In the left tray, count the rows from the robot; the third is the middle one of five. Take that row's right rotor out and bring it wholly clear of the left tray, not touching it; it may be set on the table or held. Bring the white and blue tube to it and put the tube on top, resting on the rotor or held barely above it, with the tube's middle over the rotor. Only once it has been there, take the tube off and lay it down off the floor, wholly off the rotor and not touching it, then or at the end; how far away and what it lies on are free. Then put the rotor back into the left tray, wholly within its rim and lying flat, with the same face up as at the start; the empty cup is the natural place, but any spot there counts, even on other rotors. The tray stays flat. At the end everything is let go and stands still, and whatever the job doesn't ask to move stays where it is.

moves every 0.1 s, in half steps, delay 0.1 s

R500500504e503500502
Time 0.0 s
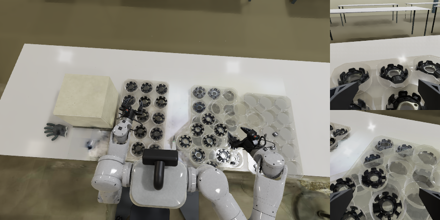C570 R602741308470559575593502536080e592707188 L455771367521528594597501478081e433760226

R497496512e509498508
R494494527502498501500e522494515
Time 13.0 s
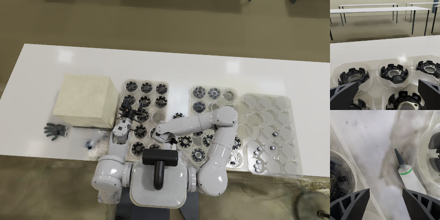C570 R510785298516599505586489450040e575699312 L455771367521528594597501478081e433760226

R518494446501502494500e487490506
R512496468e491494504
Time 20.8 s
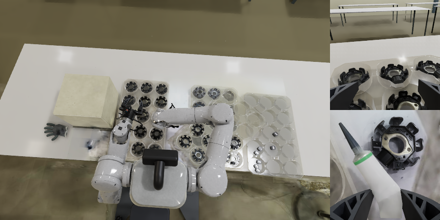C570 R516788331528594518588483456031e571695313 L455771367521528594597501478081e433760226

R527506509
R525506510
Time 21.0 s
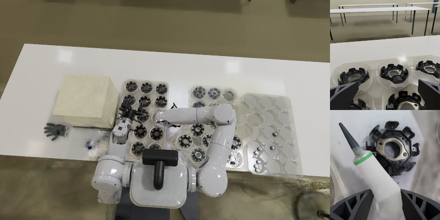C570 R519788331528594518588483456031e573695313 L455771367521528594597501478081e433760226

R523506509
R521504508
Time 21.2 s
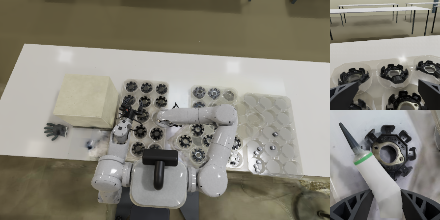C570 R521789332528594518588483456031e575695312 L455771367521528594597501478081e433760226

R519504507e509490496
R517504507e506490497
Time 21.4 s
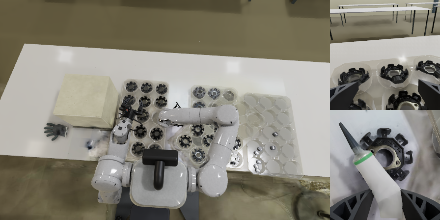C570 R522789333527594518588483456031e576694312 L455771367521528594597501478081e433760226

R516502505
R511502502
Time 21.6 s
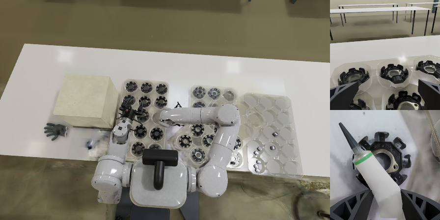C570 R524790334528594518588483456031e577694311 L455771367521528594597501478081e433760226

R508504502
R510504503
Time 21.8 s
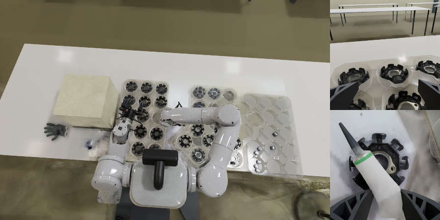C570 R525790334528594518588483456031e577694311 L455771367521528594597501478081e433760226

R511504504
R510504503
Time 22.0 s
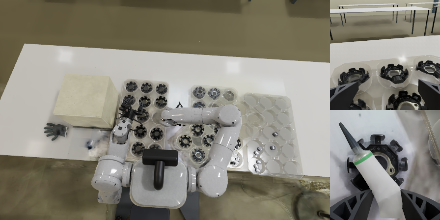C570 R526790334528594518588483455031e578694311 L455771367521528594597501478081e433760226

R508504502
R506504501
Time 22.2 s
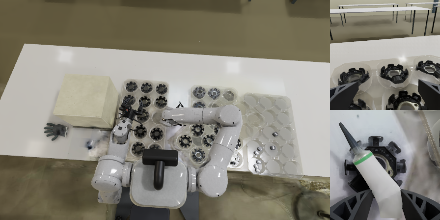C570 R527791334528594518588483455031e578694310 L455771367521528594597501478081e433760226

R504504500
R504506500
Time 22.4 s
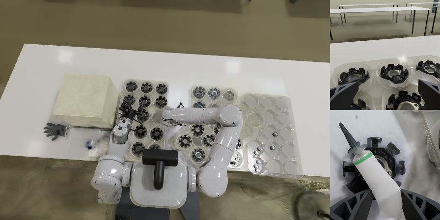C570 R527791335528594518588483455031e579694310 L455771367521528594597501478081e433760226

R506506501
R506506501
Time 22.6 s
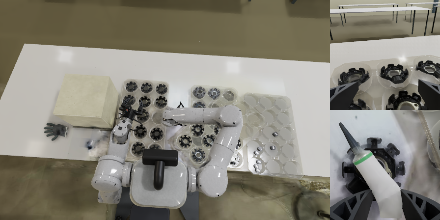C570 R527791335528594518588483456031e579694310 L455771367521528594597501478081e433760226

R506506501
R506506501
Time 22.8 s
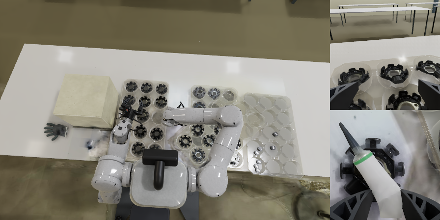C570 R528792335528594518588483456031e579694310 L455771367521528594597501478081e433760226

R506506501
R506506501
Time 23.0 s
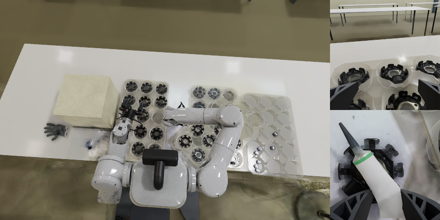C570 R528792335528594518588483456031e580694310 L455771367521528594597501478081e433760226

R504506500
R502508501
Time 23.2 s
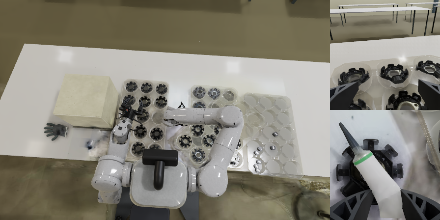C570 R529793335528594518588483456031e580694310 L455771367521528594597501478081e433760226

R500508500
R500504500
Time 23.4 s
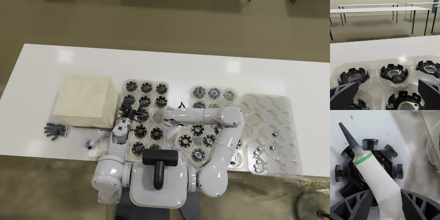C570 R529793335528594518588483455031e580695310 L455771367521528594597501478081e433760226

hold
hold
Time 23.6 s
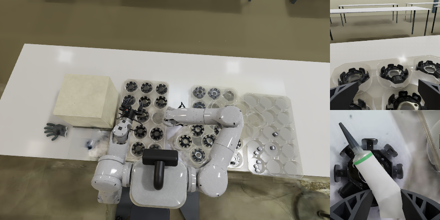C570 R529793335528594518588483456031e580695310 L455771367521528594597501478081e433760226

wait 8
R500492507
R500484516
R500486523
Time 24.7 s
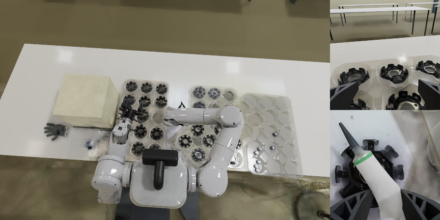C570 R529792336528594518588483456031e580694310 L455771367521528594597501478081e433760226

R501492526
R500498528
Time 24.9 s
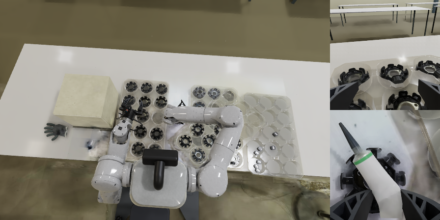C570 R529792339528594518588483456031e579694310 L455771367521528594597501478081e433760226

R499498530
R499498530
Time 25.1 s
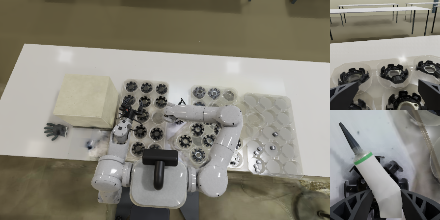C570 R529791342528594519588483456031e579694310 L455771367521528594597501478081e433760226

R498500527
R498500527
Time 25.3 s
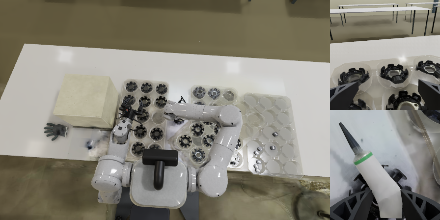C570 R529791345528594519588483456031e578694311 L455771367521528594597501478081e433760226

R498500527
R499500530
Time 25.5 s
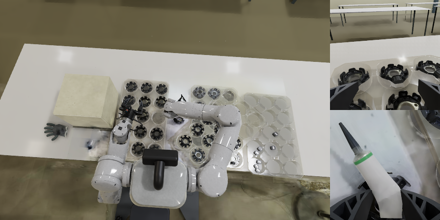C570 R529791348528594518588483456031e577694311 L455771367521528594597501478081e433760226

R499500522
R499500522e496514502
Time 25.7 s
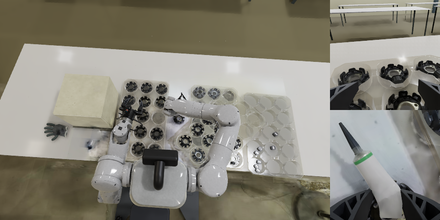C570 R529791351528594519588483455031e576695311 L455771367521528594597501478081e433760226

R498502524e495516501
R500502528
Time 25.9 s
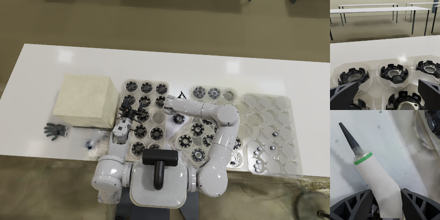C570 R529792353528594518588483456031e576696312 L455771367521528594597501478081e433760226

R499500530
R499500530
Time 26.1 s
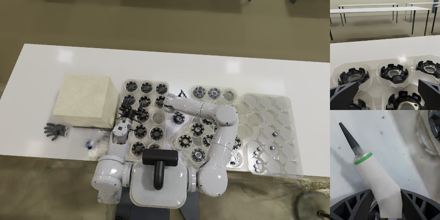C570 R529792356528594518588483456031e575697312 L455771367521528594597501478081e433760226

R499500530
R500500528
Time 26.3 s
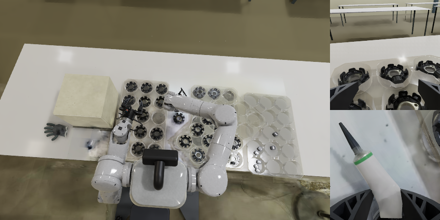C570 R529792359528594518588483456031e573697312 L455771367521528594597501478081e433760226

R499500522
R498504520
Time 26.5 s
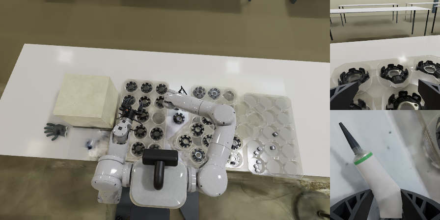C570 R529792362528594519588483455031e572697313 L455771367521528594597501478081e433760226

R498510520e490520501
R499516518e492526502
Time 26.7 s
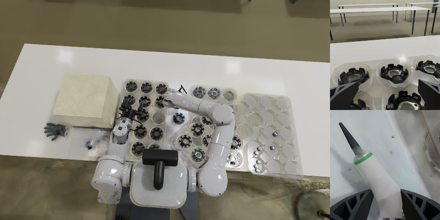C570 R529793364528594519588483456031e571699313 L455771367521528594597501478081e433760226

R500522512
R499524506
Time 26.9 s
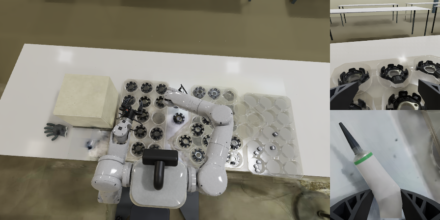C570 R529795366528594518588483455031e570701313 L455771367521528594597501478081e433760226

R499524502
R501518498
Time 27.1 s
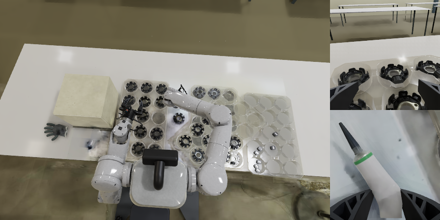C570 R529797366528594518588483455031e570703313 L455771367521528594597501478081e433760226

R501512498
R500510500
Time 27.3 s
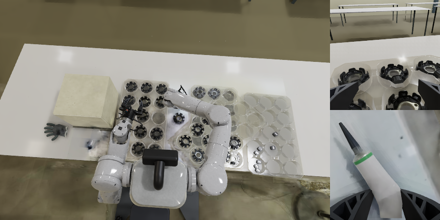C570 R529799366528594518588483455031e569703313 L455771367521528594597501478081e433760226

R500508500500500500514
R500504500500500500512
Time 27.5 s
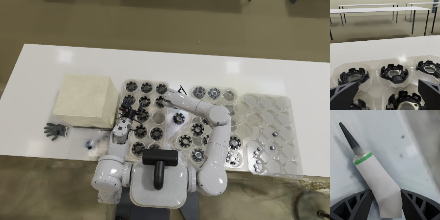C570 R529800366528594518588483455032e569704313 L455771367521528594597501478081e433760226

R500500500500500500510
hold
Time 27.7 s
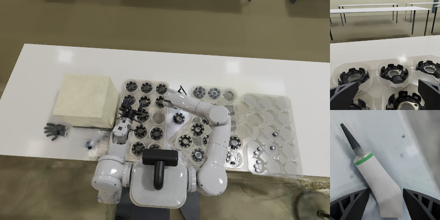C570 R529800366528594518588483455042e569704313 L455771367521528594597501478081e433760226

R501488498
R500476500
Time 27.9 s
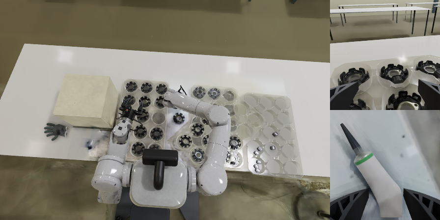C570 R529799366528594518588483456042e569703313 L455771367521528594597501478081e433760226

R502468501
R502468501
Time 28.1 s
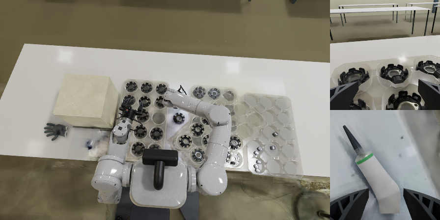C570 R529796366528594519588483456042e570702313 L455771367521528594597501478081e433760226

R503468499
R502472501
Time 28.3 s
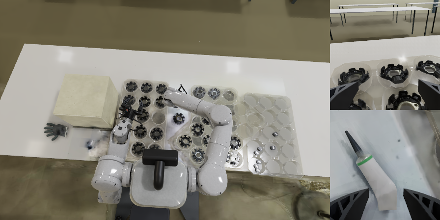C570 R529793366528594518588483456042e570700313 L455771367521528594597501478081e433760226

R502484501
R503494499
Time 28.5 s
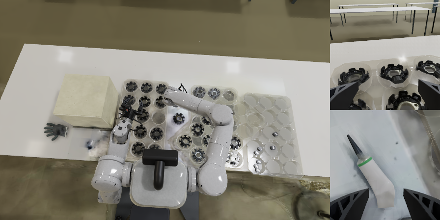C570 R529791366528594519588483456042e571700313 L455771367521528594597501478081e433760226

hold
hold
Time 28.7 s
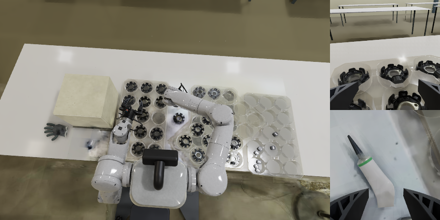C570 R529791366528594518588483455042e572700313 L455771367521528594597501478081e433760226

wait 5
R487508470491500511500e518514492
R465512413474502533500e563540472
R459502379468502548500e593558450
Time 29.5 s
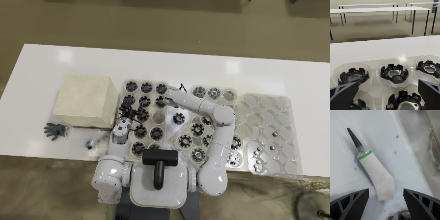C570 R525792358518598510589488457042e577703310 L455771367521528594597501478081e433760226

R474486409477502540500e582546450
R492488461491502520500e541520473
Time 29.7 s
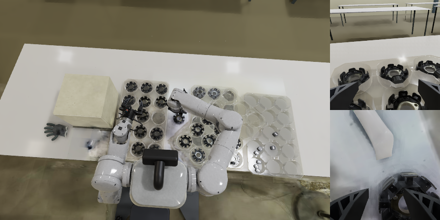C570 R523791347502600501590498457042e584707306 L455771367521528594597501478081e433760226

R498496492
hold
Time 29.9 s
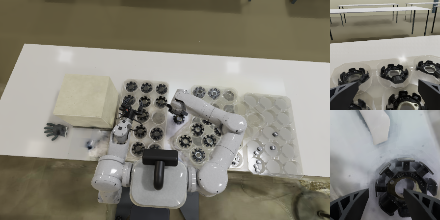C570 R523790346500600500590500456042e587708305 L455771367521528594597501478081e433760226

hold
hold
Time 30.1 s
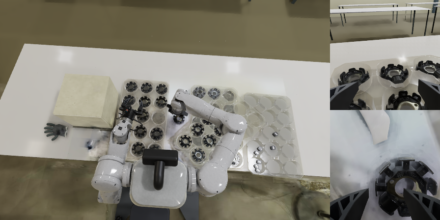C570 R522790346500600500590500456042e587708304 L455771367521528594597501478081e433760226

hold
R498512499
R500522500
R502526501501498498500
